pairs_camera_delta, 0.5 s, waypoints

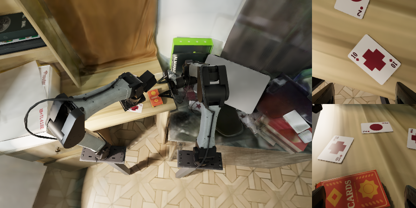R 21 -82 923, -93 26 26, -11 -87 47, 80. L -122 -10 837, -23 18 96, 84 -47 29, 61. Camera 848, 1 -46 -89

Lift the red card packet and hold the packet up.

R: position x=+0 y=+0 z=+0 grip=+1 | L: position x=+87 y=-20 z=+25 rotation rx=+6.6 ry=+1.4 rz=+8.8 grip=+18
